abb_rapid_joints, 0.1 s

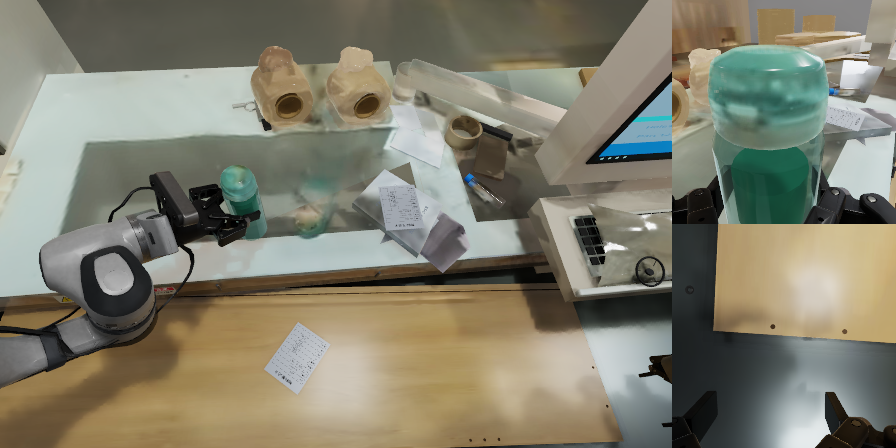R joints -47 -11 -13 -165 1 149 -151, 175 -627 80, 0 10 -99, 100 -1 0, 88. L joints -101 -70 96 -140 -2 180 82, 611 177 255, 49 -82 -31, -86 -51 0, 68. Camera 174 53 893, 50 -7 -86, -10 -99 3
T_ROB_R: MoveAbsJ [-47.2,-11.1,-12.8,-165.0,0.6,149.2,-150.7], vmax, fine, tool0;
T_ROB_R: g_MoveTo 87.8;
T_ROB_L: MoveAbsJ [-101.3,-70.4,96.0,-139.9,-1.6,179.5,82.3], vmax, fine, tool0;
T_ROB_L: g_MoveTo 67.8;

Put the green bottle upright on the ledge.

T_ROB_R: g_MoveTo 88.1;
T_ROB_L: MoveAbsJ [-103.5,-71.9,97.4,-133.1,-1.2,176.2,83.1], vmax, fine, tool0;
T_ROB_L: g_MoveTo 28.1;
